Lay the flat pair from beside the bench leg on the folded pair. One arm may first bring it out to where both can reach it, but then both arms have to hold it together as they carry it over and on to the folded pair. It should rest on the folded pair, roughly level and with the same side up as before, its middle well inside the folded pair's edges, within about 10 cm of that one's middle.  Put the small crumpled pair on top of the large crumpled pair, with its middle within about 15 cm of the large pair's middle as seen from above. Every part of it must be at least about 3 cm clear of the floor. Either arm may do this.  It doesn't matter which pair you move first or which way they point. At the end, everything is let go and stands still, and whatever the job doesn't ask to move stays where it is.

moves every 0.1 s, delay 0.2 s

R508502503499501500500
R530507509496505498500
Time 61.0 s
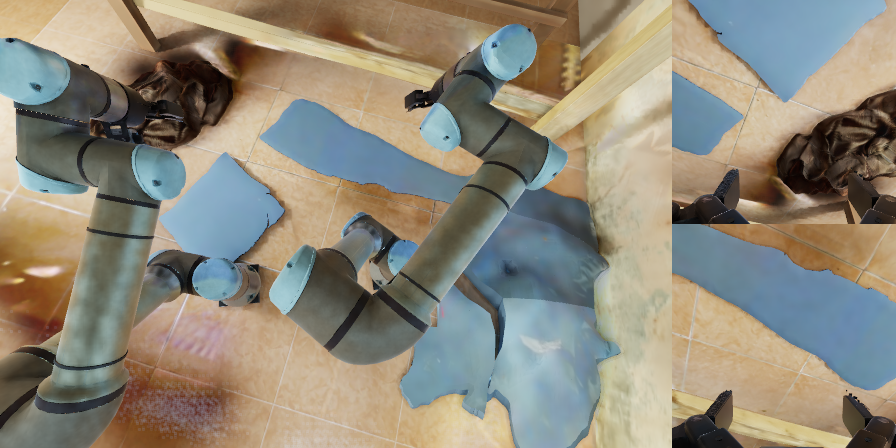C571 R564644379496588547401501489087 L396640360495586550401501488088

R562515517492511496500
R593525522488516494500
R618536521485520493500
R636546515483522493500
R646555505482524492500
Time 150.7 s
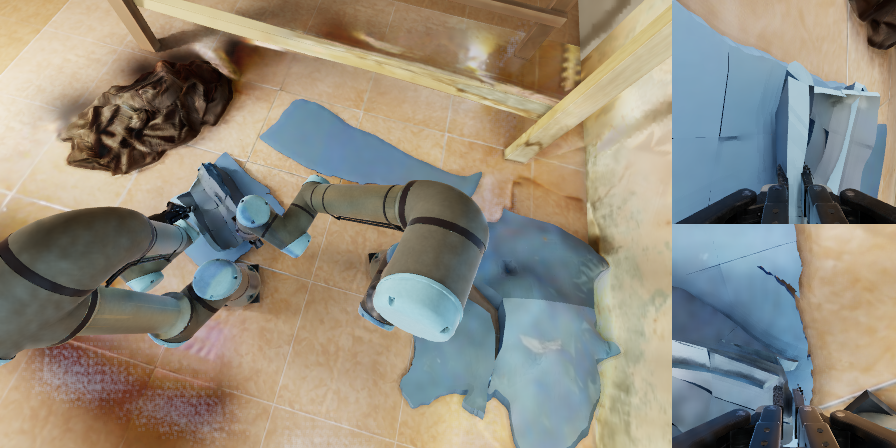C571 R430723307467594505564526428009 L378730333537567565525426562012

R500488504 L501493503
R499487505500501503492 L500493502498500499490
R499487505500501503492 L501492503497500499490
R499483507500502504492 L500489504497500499490
R500483507500502504492 L501490504497500498490
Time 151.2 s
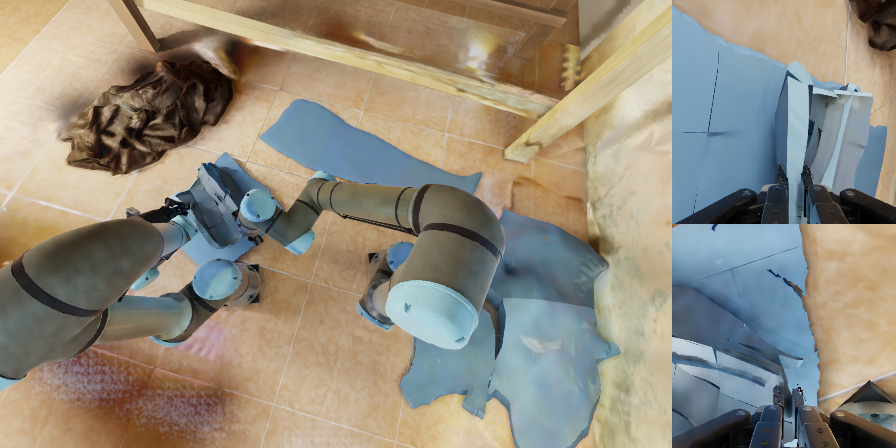C571 R430717308463593505562528426009 L378726334538568562523428565012

R500483506500502504492 L500490504
R500483506500501504492 L501490504497500498490
R499483506500501504492 L501490504
R499483507500501503492 L501490504497500499490
R499488505 L500493502
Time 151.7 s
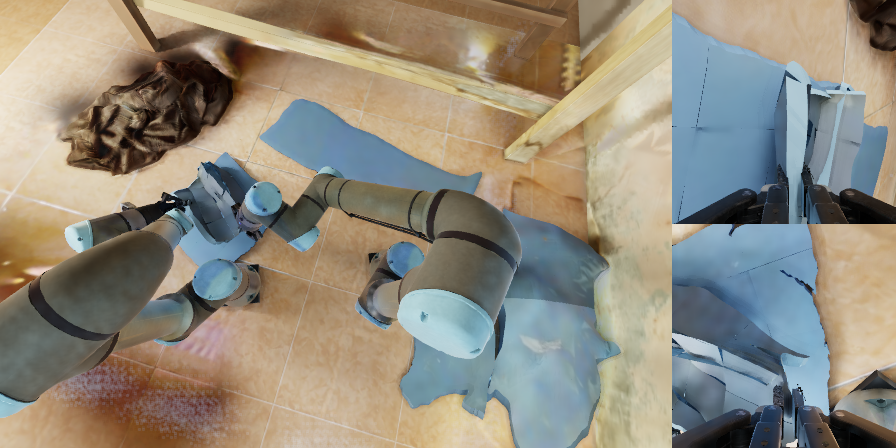C571 R430710310458591505558531425009 L378723336539570560521430568012

R499488507499502503492 L500493504498500499490
R500487508499502504492 L501492505498499499490
R500484511499503505492 L501489507497499499490
R500485510499503504492 L501489507496499499490
R500486510499503504492 L500490507496500499490
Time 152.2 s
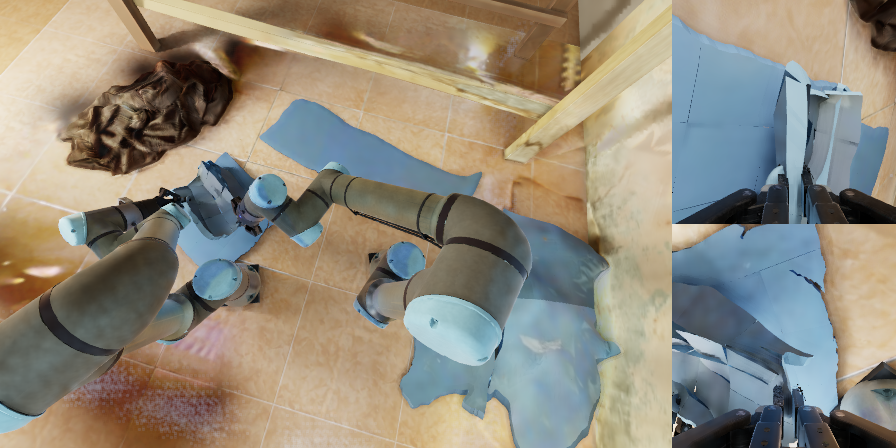C571 R430704313454589504556533423009 L378719337540572557520433571012

R501485510498503504492 L500490507497500499490
R500484511499503504492 L500490506497500499490
R500485511499503503492 L501490506497499499490
R500485512499503504492 L501490507497499499490
R501485512498503504492 L501489508497500499490
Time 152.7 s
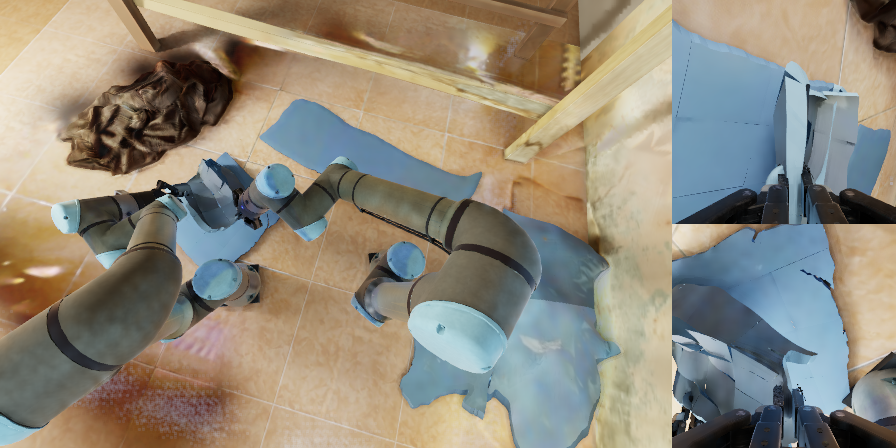C571 R431698317449586504550534421009 L378715340540575553518437575012

R501485512498503504492 L500489508497500499490
R500486511499503503492 L501489507497500500490
R500485512499503504492 L501490507497499500490
R500486512499503504492 L501490507497499500490
R501485512498503504492 L500490508497499499490
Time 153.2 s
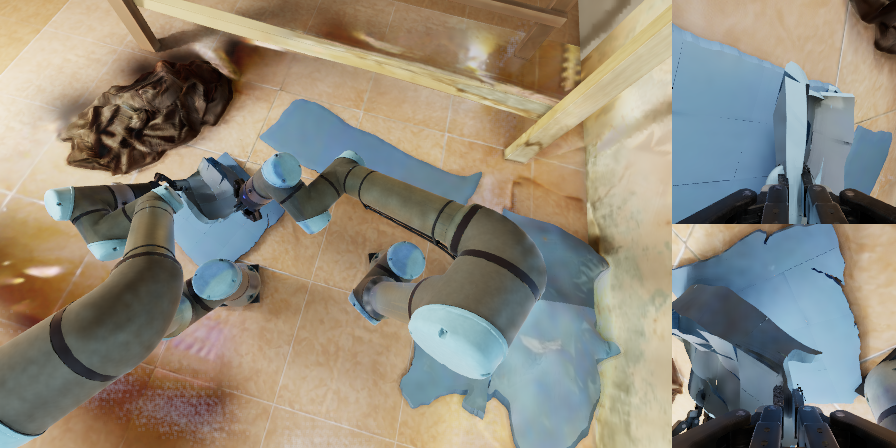C571 R431692321445583504545534418009 L379710343541577549517441579012

R500486512498503504492 L500490507497500499490
R500490508499502503492 L500493505
R500491508499502502492 L501493505498500499490
R500489509499503503492 L501492506497499499490
R500485513499504504492 L501489509496499499490
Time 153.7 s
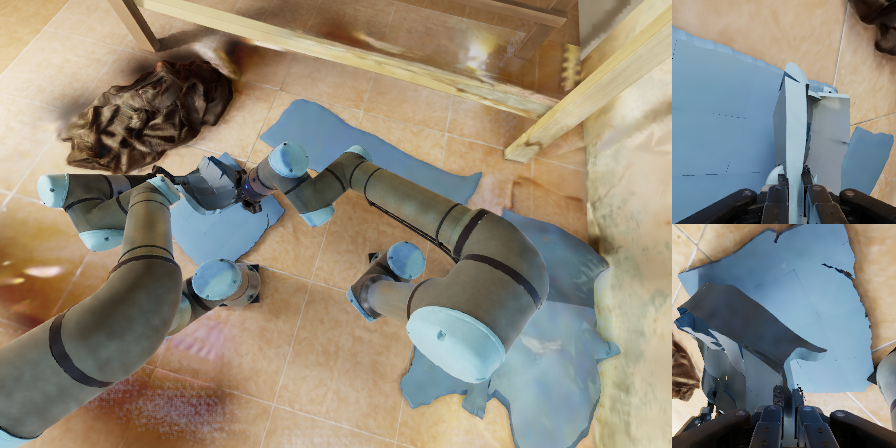C571 R431686326440580504540534415009 L379706346541579545515445582012

R500485513499504504492 L501490508496500500490
R501486512499503503492 L501490508497500500490
R501486512498503503492 L501490508497500500490
R500486512498503504492 L500490508497499499490
R500486513498503504492 L500490508497499499490
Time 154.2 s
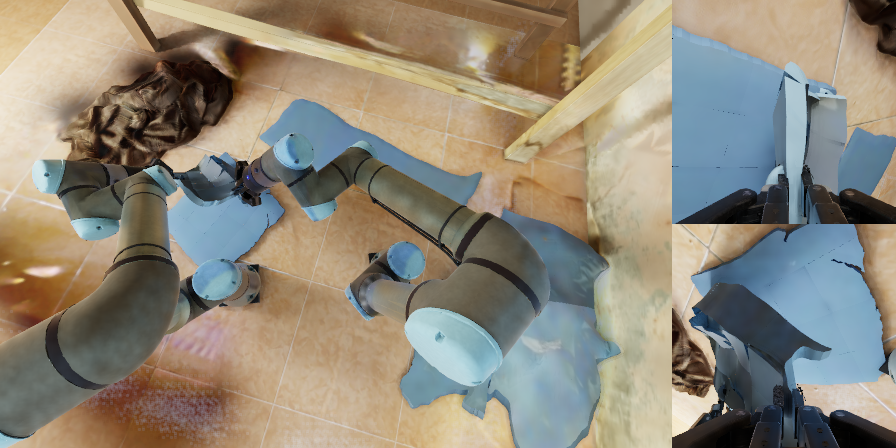C571 R431681330437577505535534413009 L379703349541581541514449585012

R500487513499504503492 L501492508496499499490
R501488514499504503492 L501492509496500500490
R501489515498505502492 L501493510496500500490
R501489516498504503492 L500493510496500500490
R501489516498504502492 L501493510496499499490
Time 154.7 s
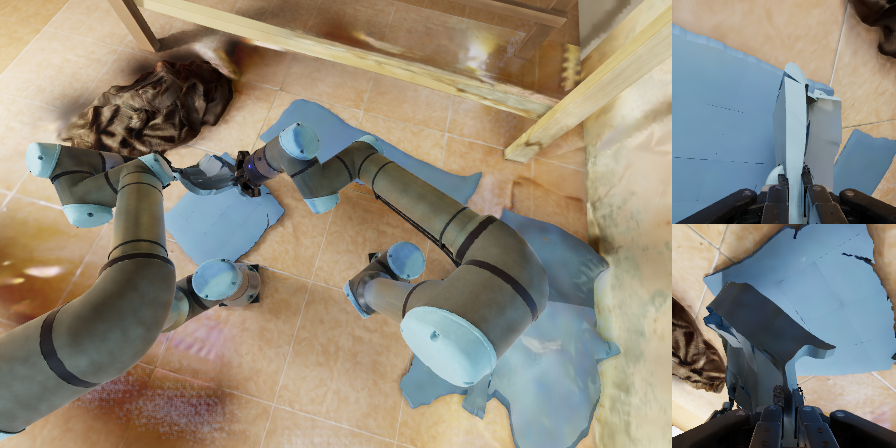C571 R432676335433574506529533410009 L379699352541583537513454588012

R501490515498504503492 L501492510495499499490
R501490515498505502492 L501493509496499499490
R501490515498505502492 L501493510496500500490
R500493511499503501492 L500496506
R500493511499502502492 L501495507497500500490
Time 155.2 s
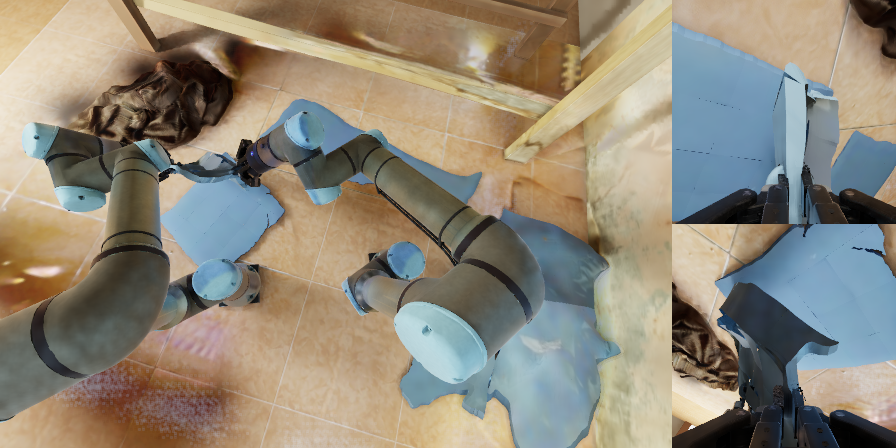C571 R432671341430571508521530407009 L379695356541585531511461591012

R500493512499503502492 L500495507497499500490
R501490516498504502492 L501492510496499500490
R500490515498505502492 L501493510496499500490
R501490515498504502492 L501492510495500499490
R500490515498504503492 L501493510495499499490
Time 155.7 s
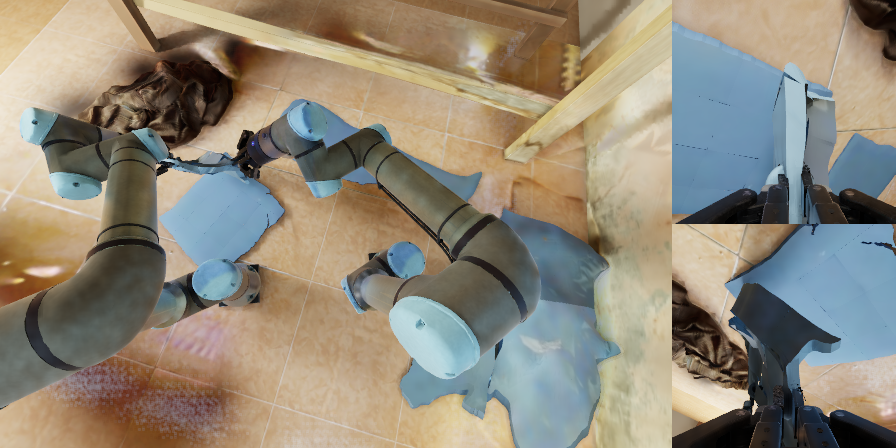C571 R433668347429570509515528405009 L379692360541587527511466593012

R501489516498504503492 L501493510496499499490
R500490515498505503492 L501493509496499500490
R501489515498505502492 L501493510496500500490
R500490515498504502492 L501493510495500500490
R501490516498504501492 L501493510496500500490
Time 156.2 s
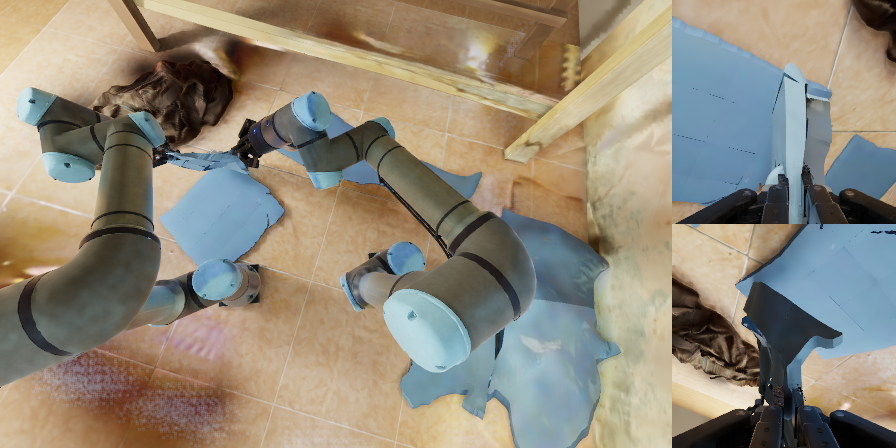C571 R433664352427568511509526404009 L380690363541588522509472596012

R500491516498504501492 L501492510496499500490
R501490516498505501492 L501492510496499500490
R501491516498505502492 L501493510495499499490
R501490516498505502492 L501493510495500499490
R500491516499504502492 L501493510496500500490
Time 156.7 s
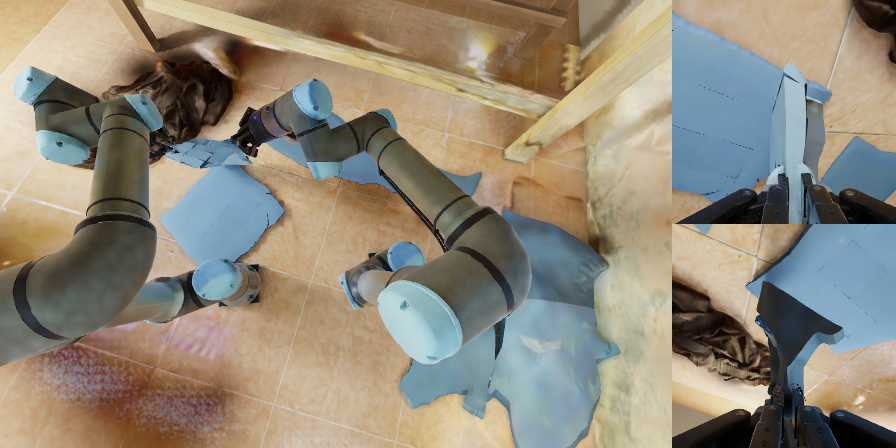C571 R433660359427566514501522402009 L380686368541590515508480598012

R500493511499503501492 L501495508
R500494511499503501492 L501496507497499500490
R501493513499504500492 L501495508496499499490
R501491516499505501492 L501493511495499500490
R501491516498505501492 L501493511496500500490
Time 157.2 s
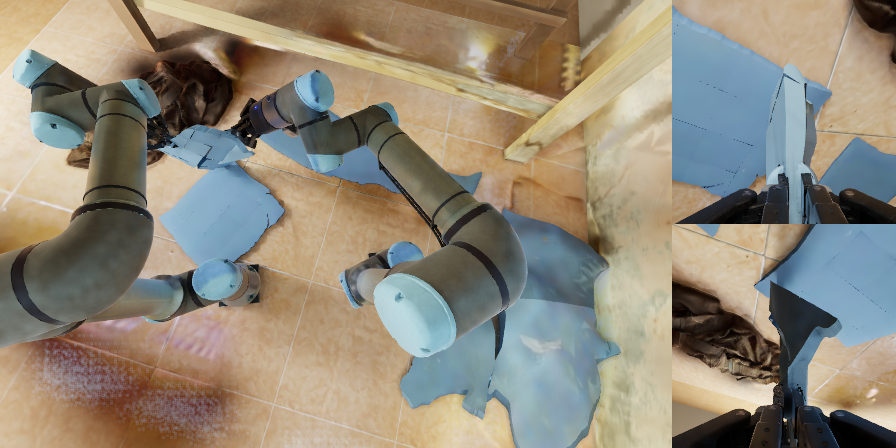C571 R434657365426565517495519402009 L380683371541591510507486599012

R501491516498505501492 L501493511496500500490
R501491517498505501492 L501493510496500500490
R501492516498505501492 L501492510495499500490
R501492517498505501492 L501493510495499500490
R500493512499503500492 L501495508497500499490
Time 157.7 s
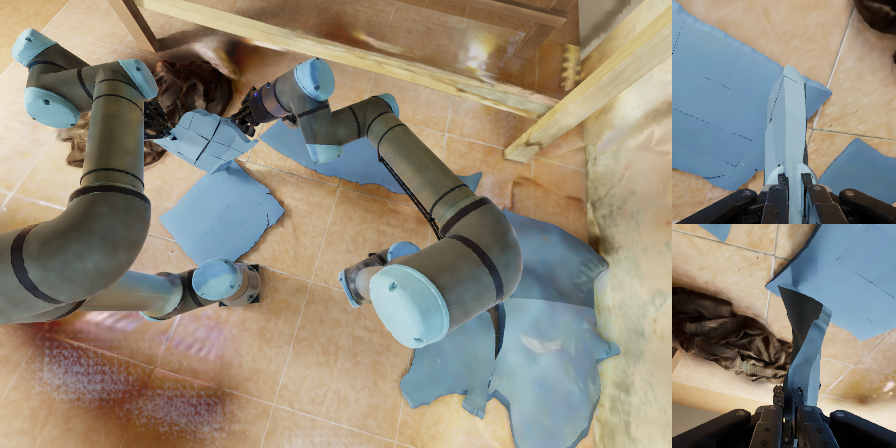C571 R434653371427565520488516402009 L380680376540591504507493600012

R497494511500502499492 L499498507498499498490
R494494511501500498492 L497500506499498497490
R491493513502500497492 L495501507499496496490
R491493514502499497492 L496501507500496496490
R491493513502500497492 L496500507499496496490
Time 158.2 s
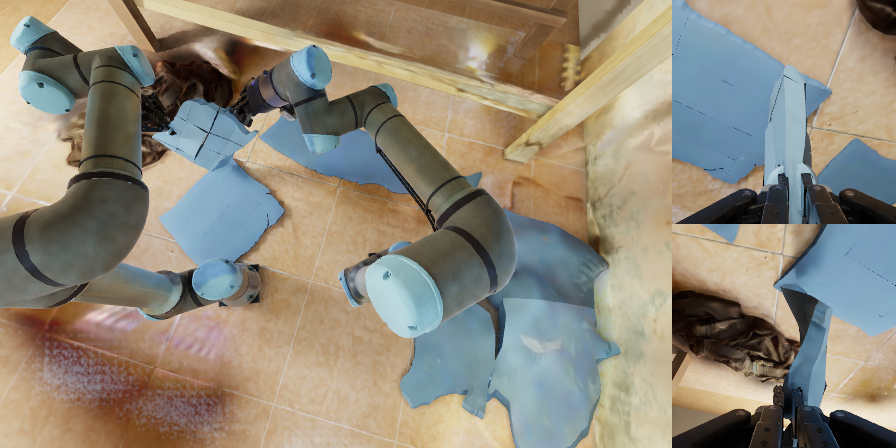C571 R433650377428566522485515402009 L380678379542591501504497600012

R492493514502500497492 L495500507499497496490
R491493513502500496492 L495501507499497496490
R491493513502499497492 L495501507500497496490
R490494512502499497492 L495502506500496496490
R489495511503498496492 L495502506500496495490
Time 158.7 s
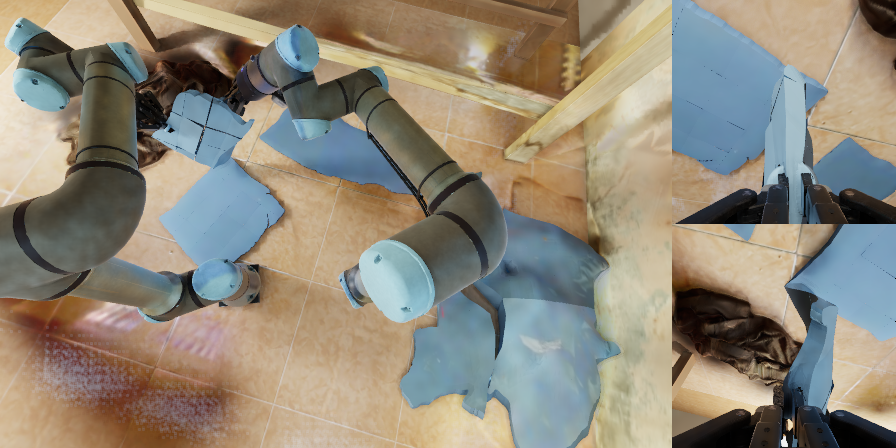C571 R429647382431569523486519403009 L378679382547588502499499600012

R487495511503498495492 L494504505501496495490
R487495511503497496492 L494503506501496495490
R488495511503498496492 L494504505501496495490
R488495511503498496492 L494505505501495495490
R487495510504498496492 L494504505501495495490
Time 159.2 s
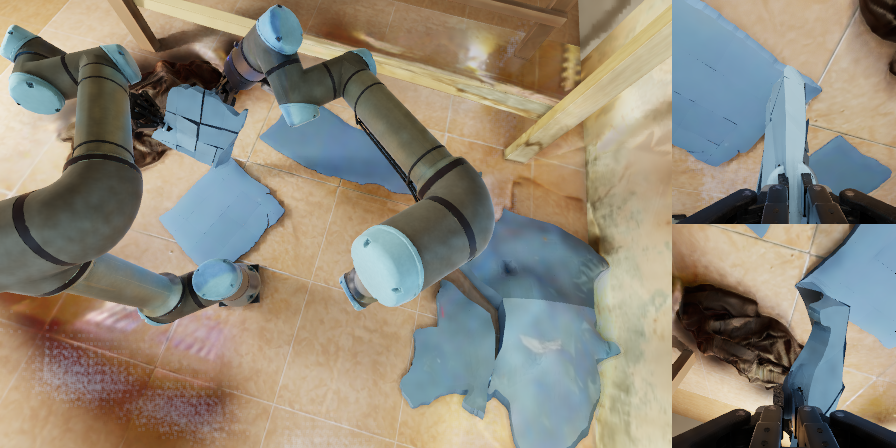C571 R424645387435572524491523403009 L375680384553584505492498600012

R490497509503498497492 L495503504501497497490
R490497508503498497492 L496503503500497496490
R489496509502498496492 L495503504501497496490
R486496510503498496492 L494504505501496495490
R487496510503498496492 L494504505501496496490
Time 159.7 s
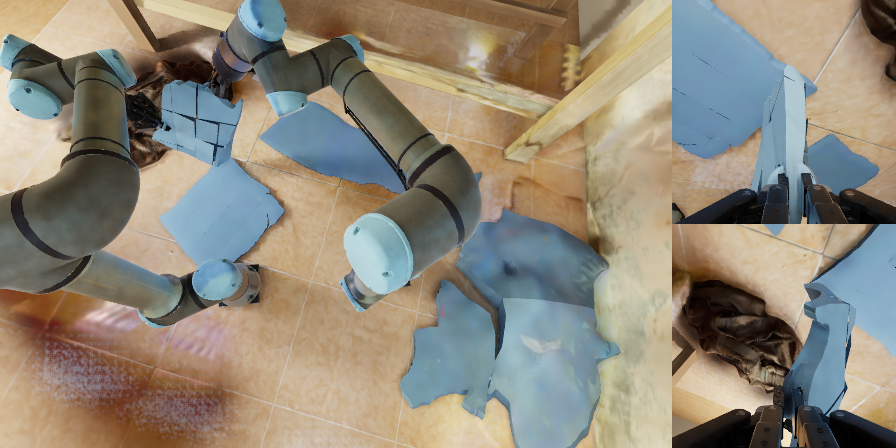C571 R419644391438575525496528404009 L373681385558581509486498599012

R487497510503498496492 L494504505501496495490
R487496510503497496492 L494503505501496495490
R486497511503498496492 L494504505501496495490
R488497509502498497492 L495503504501496496490
R488497509502498497492 L495503504501496496490
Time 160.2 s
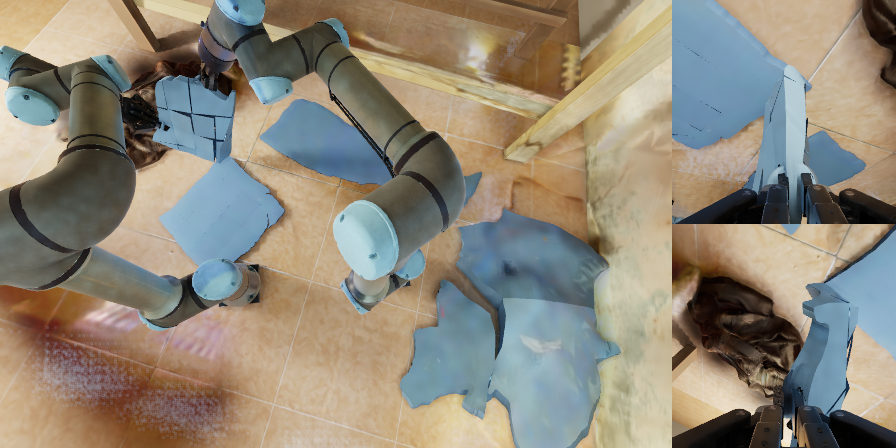C571 R413642395442578526501532405009 L370683387563577514480499598012

R489498508502498497492 L496503504501497496490
R488498508503498497492 L496503504501497496490
R490499507502499497492 L496503504501497497490
R490499506502499497492 L497502504501497497490
R491499506501499498492 L497502503500498497490
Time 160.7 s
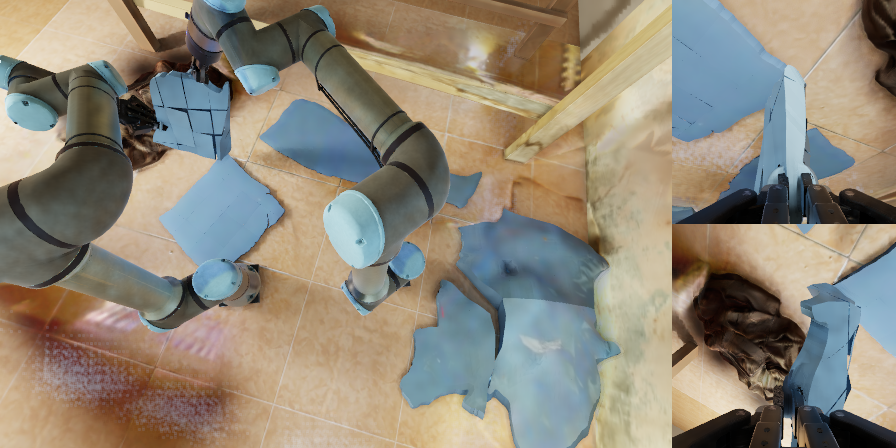C571 R409641398445579526505535406009 L368685388566573518475499597012

R492499505502499498492 L498502503500498497490
R493500505 L498501503501498497490
R494500504501499498492 L498501503501498498490
R494500504501499498492 L498501502
R494500503 L498501502500499498490
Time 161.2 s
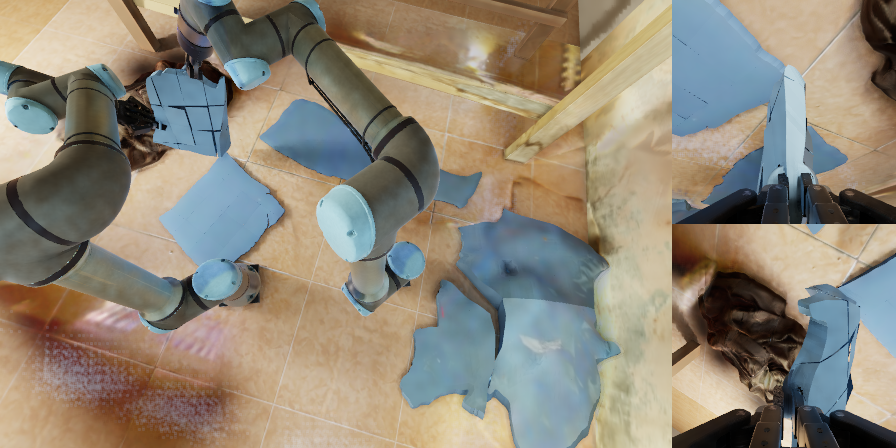C571 R405640400448580528508537408009 L367685389568570521472499596012

R495500503501499499492 L498500502
R495500503 L499500502501499498490
R496500503501499499492 L499500502
R496501503 L499500503501499498490
R496501502 L499501502
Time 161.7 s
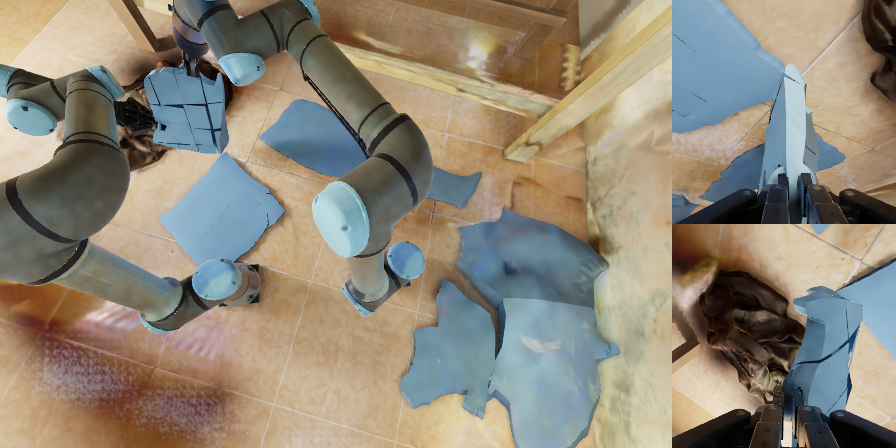C571 R403640402449581528511538408009 L366686390569569522470500595012

R496500502500500499492 L499500502
R496500502 L499500502501499499490
R497501502501499499492 L499500502
R497501502 L499500502
R497501502 L500500502500499499490
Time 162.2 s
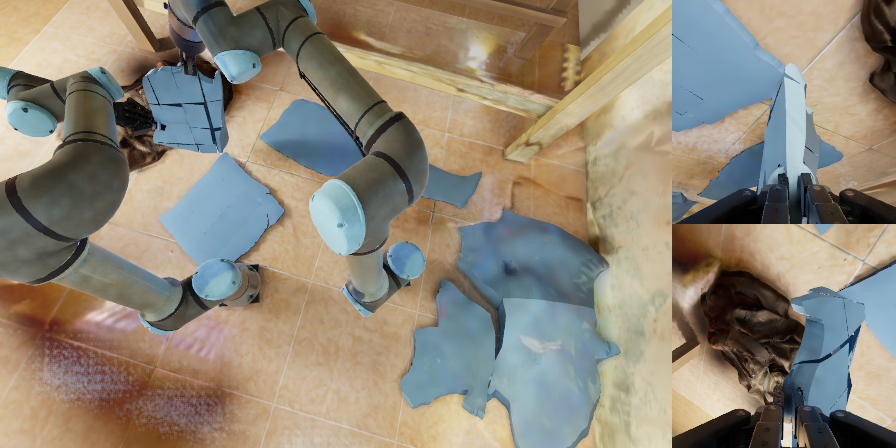C571 R402639402450582528512539408009 L365686390570568523469500595012

R497501503 L499500502
R497501502500500499492 L499500502501499498490
R497501502
R497501502 L499500501
R496501502501500499492 L499501501500499499490
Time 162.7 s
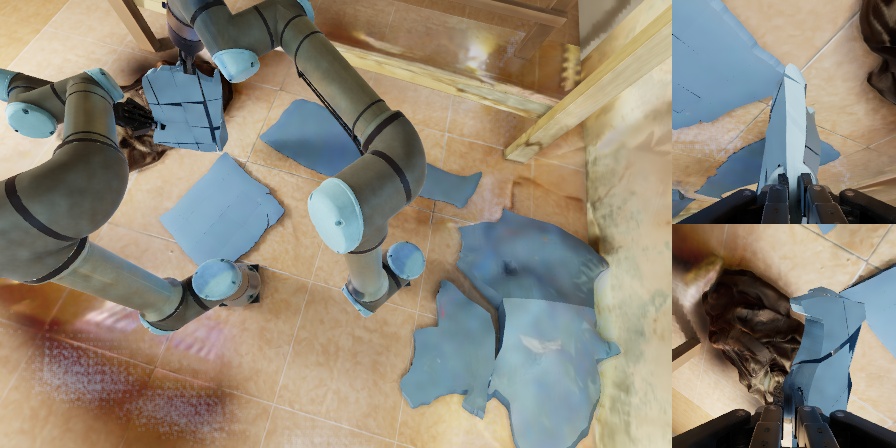C571 R401639403450582528513539409009 L365686391571567524468500595012

R497501501
R498501501
R499502501
hold
hold
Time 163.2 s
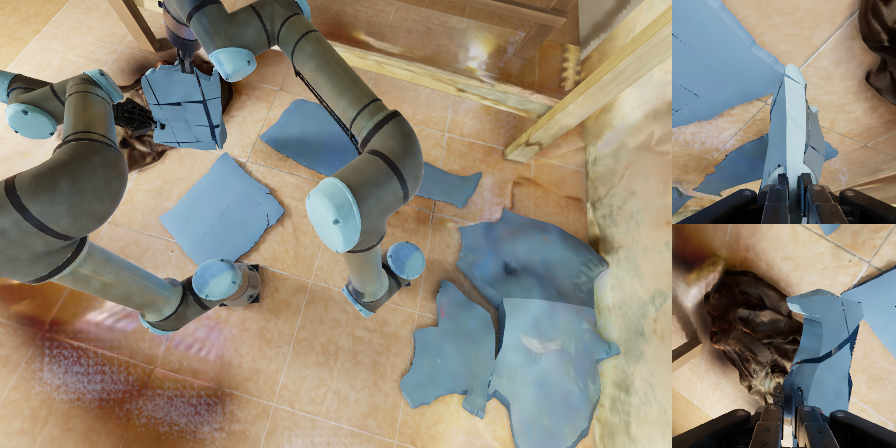C571 R400639403451582529513540409009 L365687391571566525468500595012

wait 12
R501504496 L501503496501500501490
R503507491 L503506493503500501490
R505508487500499500492 L504507490504500502490
R505507486 L503506491505500502490
R504507486501498500492 L503506490504500502490
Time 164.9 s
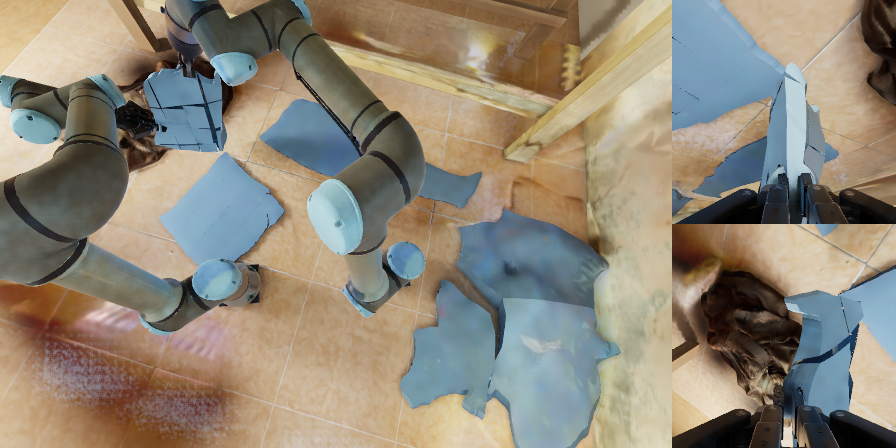C571 R401641402451582529513540409009 L365689390571566526467498594012

R504508486 L503507490504500502490
R505507487 L503507490504500502490
R505507487501500501492 L503507491505500502490
R503504492 L502504494503500501490
R503501491 L502501493503500501490
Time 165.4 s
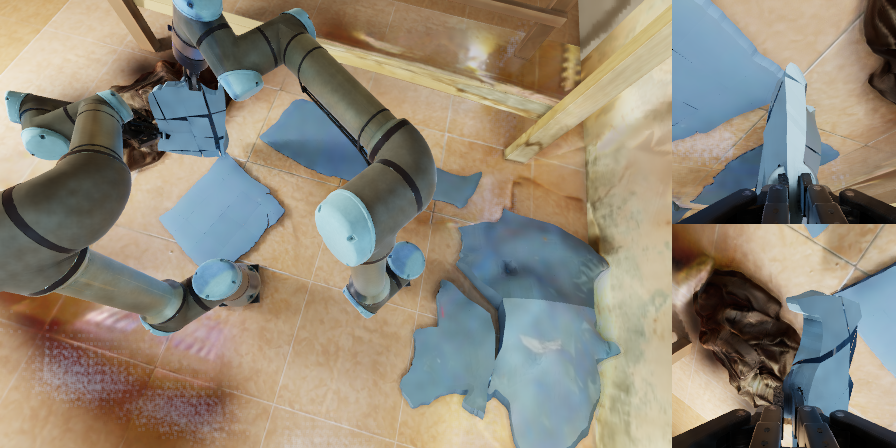C571 R402645396451582528515540410009 L367692386569566530467492594012

R504501489501499500492 L502500492503500501490
R506501485 L503501489505500502490
R506501485502498500492 L503501490505500502490
R506500485 L503501489505500502490
R506501485 L503501489504500502490
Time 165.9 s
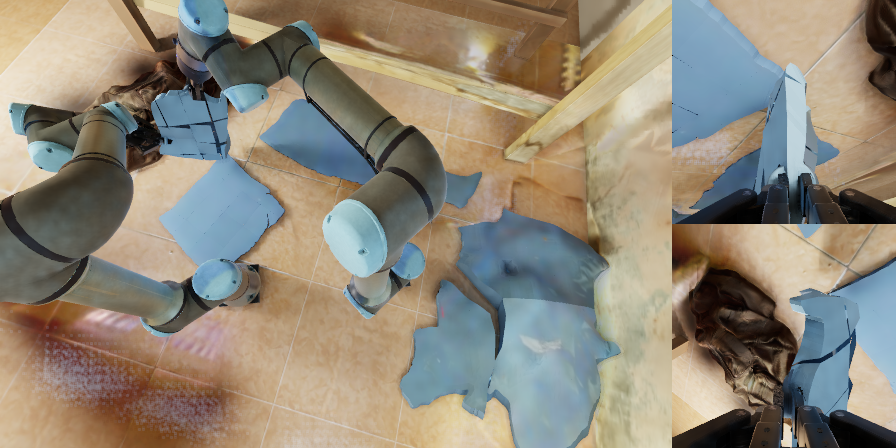C571 R405647390450582529516541410009 L368694382568565534468485593012

R506501486501499500492 L503501489504500502490
R506500486 L503501490505500502490
R504499491 L502500493503500501490
R503500490 L502501492503500501490
R504502489500499500492 L502503491503500502490
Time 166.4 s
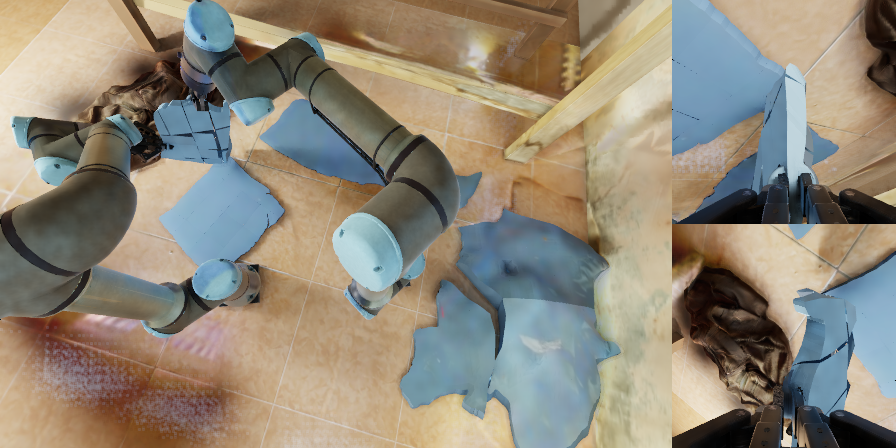C571 R407648383449581529518542411009 L370694377566564539468478592012

R505503485 L503504488505500502490
R506503486 L503504488505500502490
R505503486 L503504488505500502490
R506503486500499500492 L503504489505500502490
R505503486 L503504489504500502490
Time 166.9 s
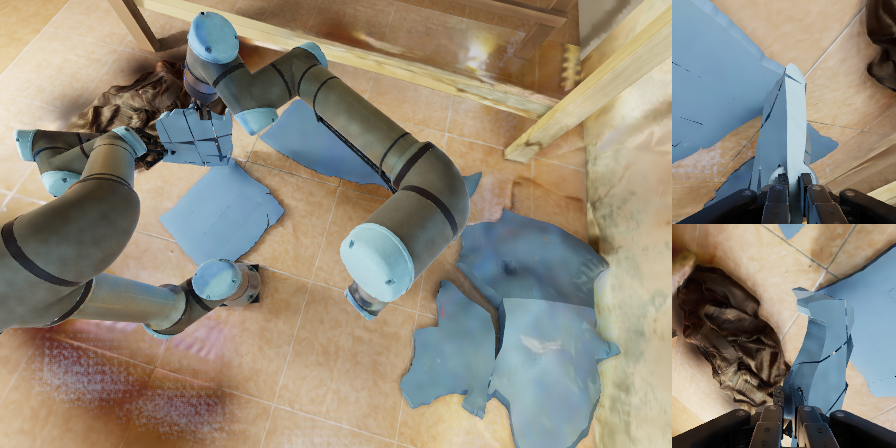C571 R409650377449582528519542411009 L371696373565563543469471590012

R506503485 L504504488504500502490
R503501490 L502502491503500502490
R504502491 L502503491503500502490
R504503491500499500492 L502505490504500502490
R506506487499499500492 L504507487505500502490
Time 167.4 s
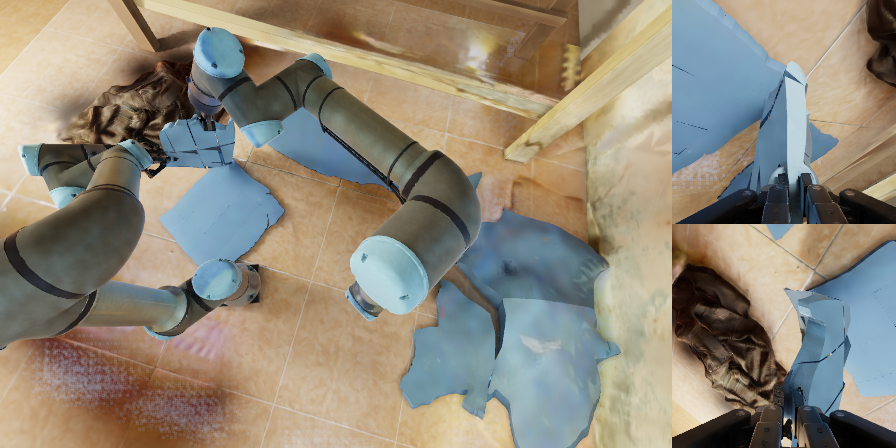C571 R411652371449582527520542411009 L373697368563562546469465589012

R505505487 L504507487505500502490
R505506486499500499492 L504506487504500502490
R505505486499499499492 L504506487504500502490
R505506486 L503506487504500502490
R505506486498499500492 L503507488505500502490
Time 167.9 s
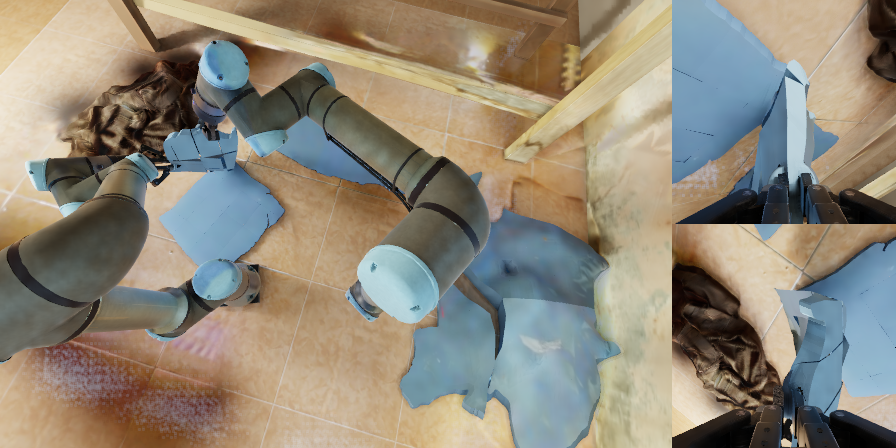C571 R413655366449583525522540411009 L375700363562560551470458586012

R503503491 L502505492503499501490
R503504493 L502506492503500501490
R503507492 L502507492503500502490
R504509489499500500492 L503510489505501503490
R505509489 L503511489504501503490
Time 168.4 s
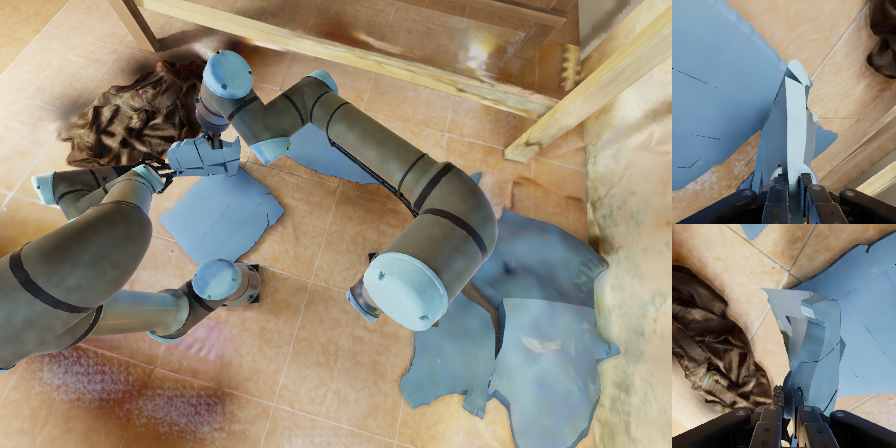C571 R415658361450584522523538410009 L376703359561558554471453583012

R504509489499499499492 L503511489504501503490
R504510489 L503511490504500502490
R504509489499499499492 L503511490504500502490
R505509489 L503511489504501502490
R503505493 L502508492503501502490
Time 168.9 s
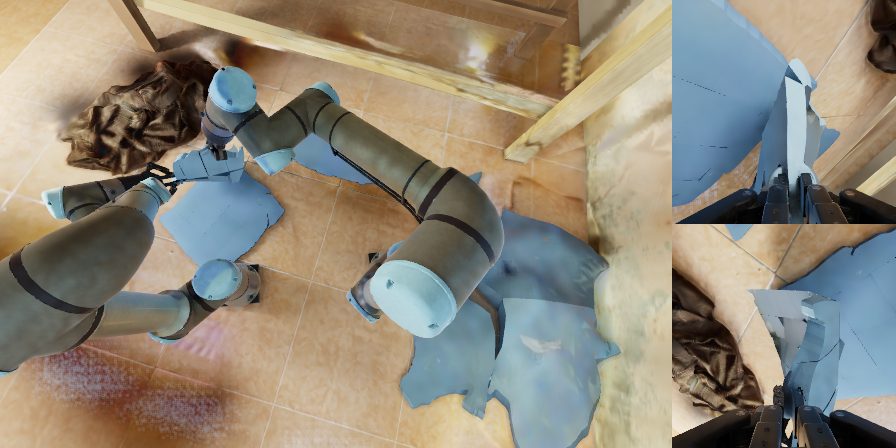C571 R417663355450585520525536410009 L378708354559556558474446580012

R502507493 L502509493503501502490
R503508493499500500492 L502510493503500502490
R504511490 L503513490504501503490
R504510491499499500492 L503512490504501503490
R503511491 L503513490504501503490
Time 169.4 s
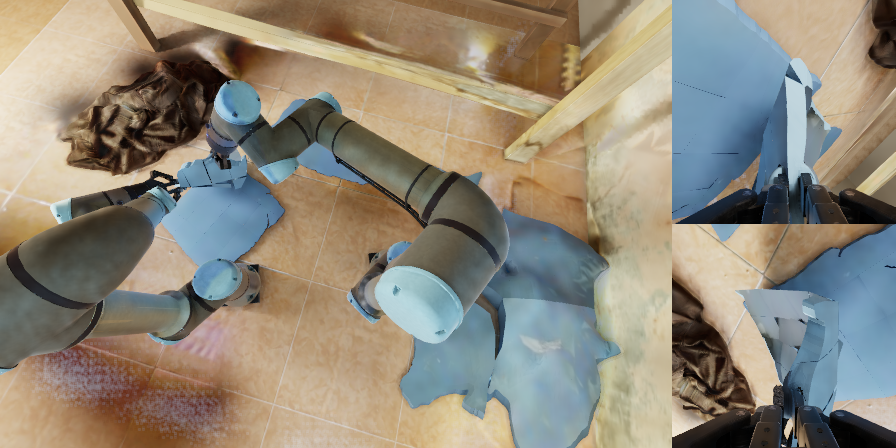C571 R418668351451585518525534409009 L379712350558555560477440577012

R503511490499499499492 L503513491503501502490
R503511490 L503513490503501502490
R504510491 L503512491503501502490
R504510491500499500492 L502512491504501503490
R504510490 L502512492504501504490
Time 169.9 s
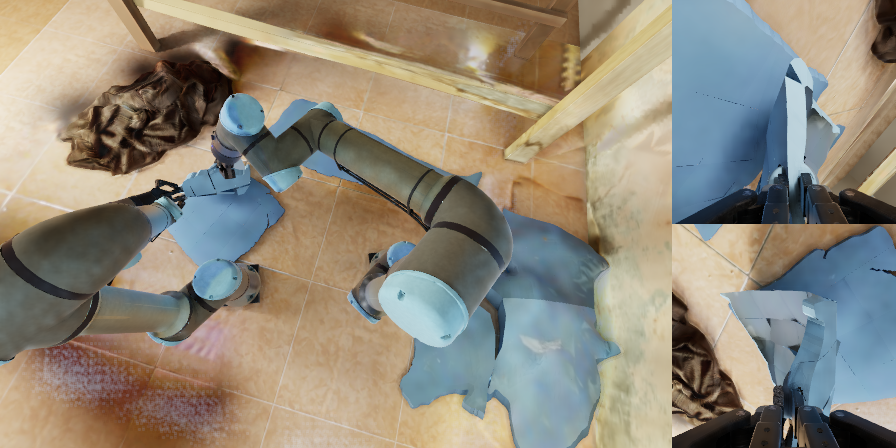C571 R420673346452586516527532409009 L381717346557553562480435573012

R504510490499499500492 L502512492504501504490
R504510490 L503512492504501504490
R504510491 L502512492504502504490
R504510490500499500492 L502511492504502504490
R504510490 L502511492504502504490
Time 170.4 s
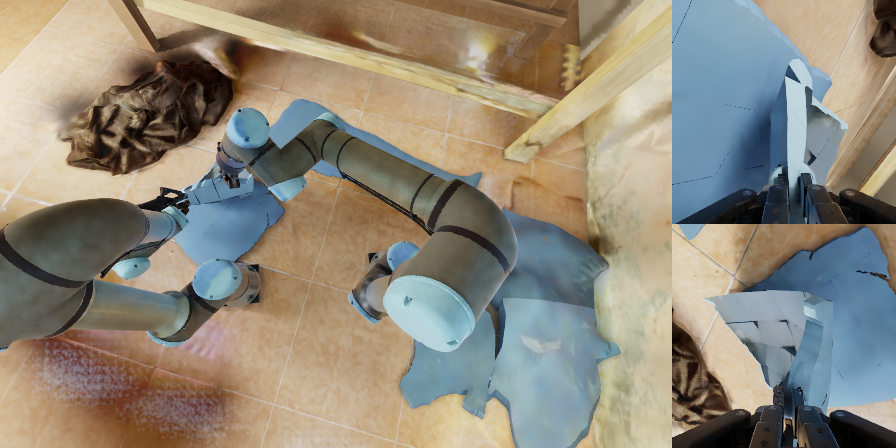C571 R422679342452586514528531409009 L382722343556552565485429569012

R503508492 L502510493503501503490
R503509492500499500492 L502510493503501504490
R503509492 L502510494503501505490
R504510490 L502510493504502506490
R503510490500499499492 L502510494504502506490
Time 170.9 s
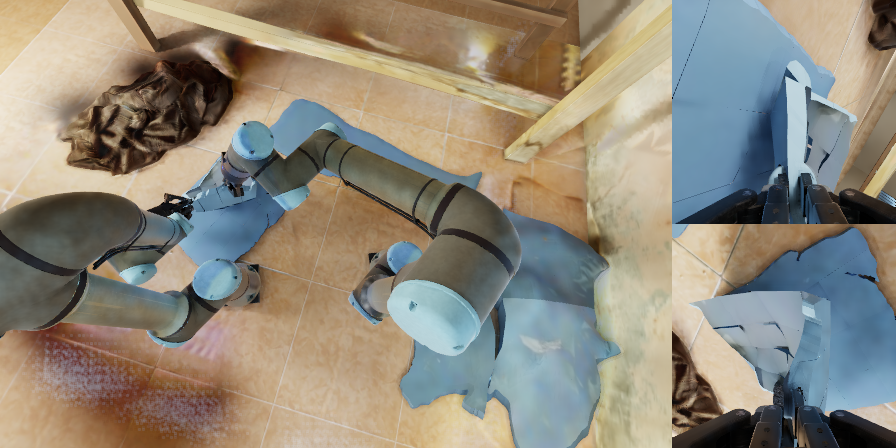C571 R423683337452587513530530409009 L383726340554551567491424564012

R504510489 L502510493504502506490
R504510490 L502511494504502505490
R503507493 L501508495502502504490
R503506494501499500492 L501506496501501503490
R503507492 L501504497501501504490
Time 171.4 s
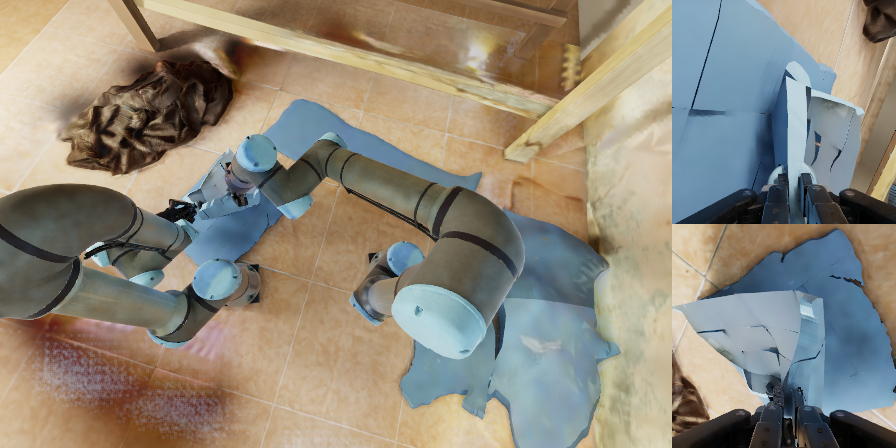C571 R425689332453587512532529410009 L384730337552550569500419559012

R504510489501498500492 L501505497501501505490
R504510489 L501506497501501505490
R504510490501498500492 L501506496500501505490
R504509489 L501506496501501504490
R504509490501498499492 L501505496501501505490
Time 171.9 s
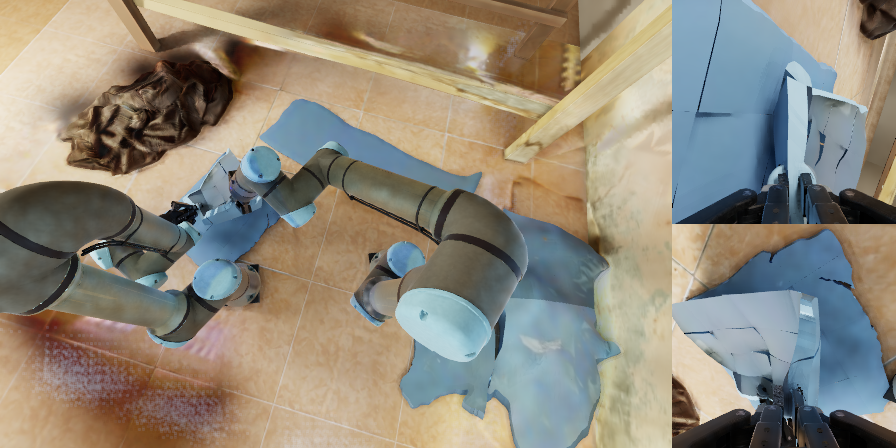C571 R427693328453587511534530411009 L385731336550552569506418557012

R505509489 L501505496501501505490
R503506494 L501504497500501503490
R503507494501498500492 L501504498499501502490
R503508494 L501504498499501502490
R504512490502497499492 L501504498500501504490
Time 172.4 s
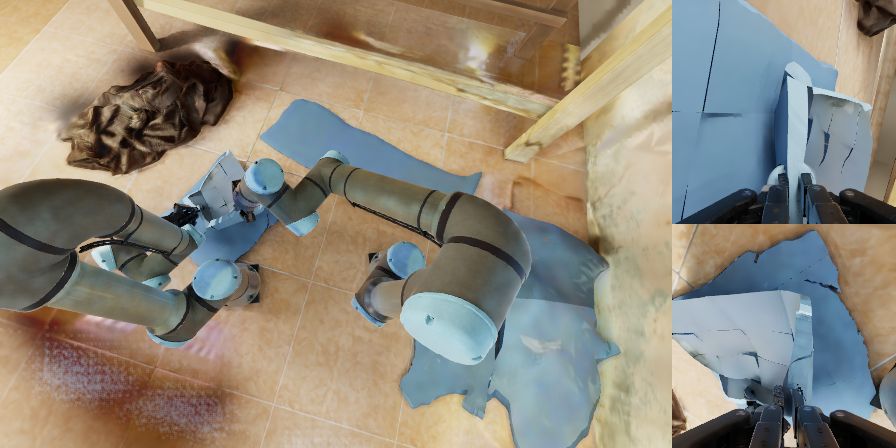C571 R429697323453588511536530412009 L385732335548553570513417555012

R503511490 L501504497500501504490
R503511490502498498492 L501504497500500504490
R504511490501498499492 L501504497499500504490
R504512490501497498492 L501504498500500504490
R504512491 L500504498500501503490
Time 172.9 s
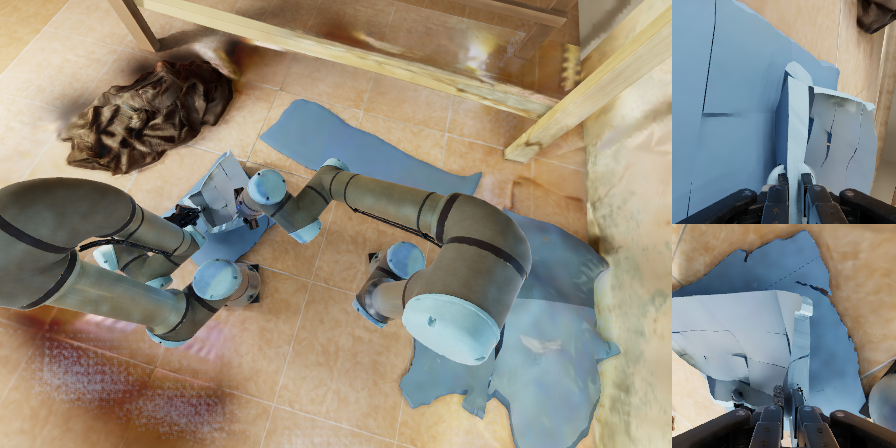C571 R430702319454588511540531414009 L386733335546555569518418554012

R502507494 L500503498
R502508495501498499492 L500502498499500502490
R502510494502497499492 L500502499
R503514492503497498492 L500502499499500503490
R503514492502497498492
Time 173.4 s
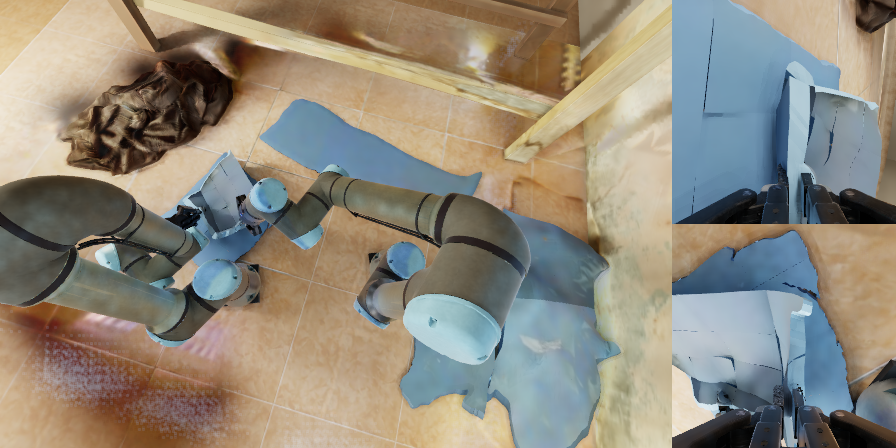C571 R431707315456589510543531416009 L386734334544557569521418553012

R502513492502497497492 L500501499500501503490
R503513492502497498492
R503513492502497498492 L500501499500500503490
R503514493502497498492
R501509496
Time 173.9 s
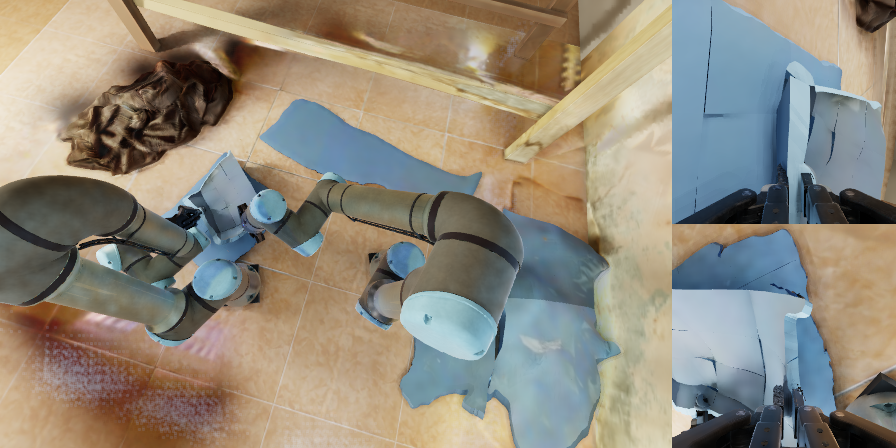C571 R433713311458590511549532419009 L386734334543558569524419553012

R501509496502498498492
R501511496503498496492 L501501499500500501490
R502515494503497495492
R501513495503498495492 L501501499501500501490
R501511495503498496492
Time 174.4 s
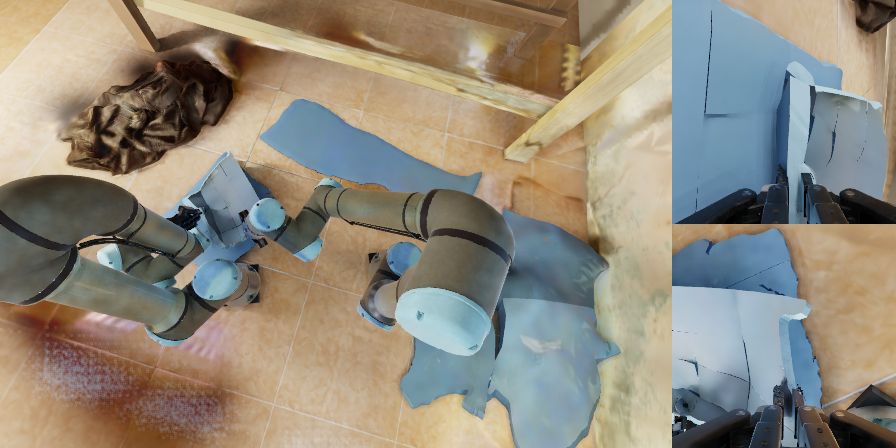C571 R434718309461591511553532422009 L386734334542559569525419553012

R501510496503498496492
R501509496503498497492 L500499500501500501490
R500508497502498497492 L500499499
R499506498
R499506499502499498492
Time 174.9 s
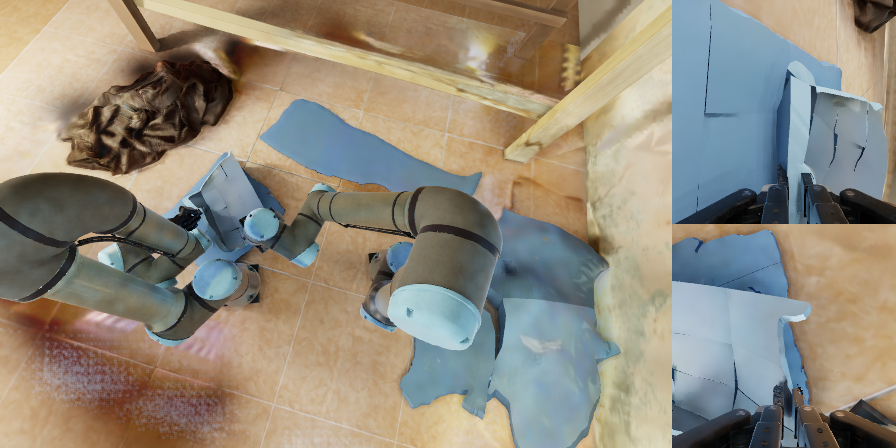C571 R435724306468594514558532425009 L386734334541558570526419552012

R499505499502499498492
R499506498502499498492
R499504499502499498492
R499504499
R499503499502499498492
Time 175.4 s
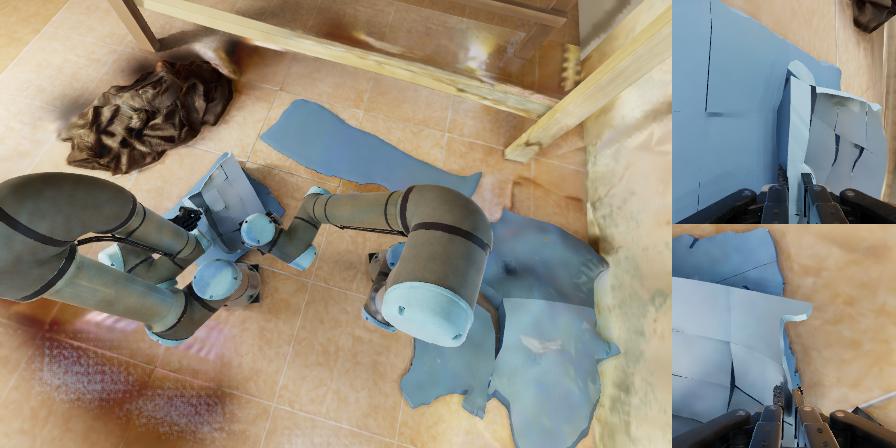C571 R435727305471594516561531427009 L386734333541558570526419552012

R499504499
R499503499
R499503500501500499492
R499502500 L500500500501500501490
R499502500501500498492
